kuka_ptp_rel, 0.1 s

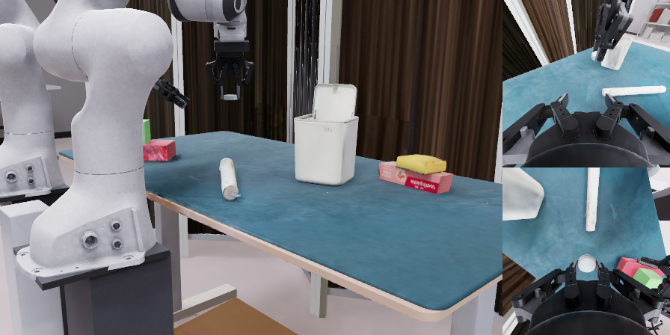R joints 19 15 17 -114 0 139 112, 518 133 219, 12 17 -98, -85 53 -1, 37. L joints -32 -23 41 -163 -102 157 98, 431 242 186, 65 -47 -59, -60 -80 -2, 76. Camera -300 -1021 324, 60 77 -22, 79 -61 0

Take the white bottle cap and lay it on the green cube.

R: GRIP(0.0)
L: PTP_REL {A1 -0.56, A2 1.02, A3 0.38, A4 -0.45, A5 -5.32, A6 -4.65, A7 4.32}
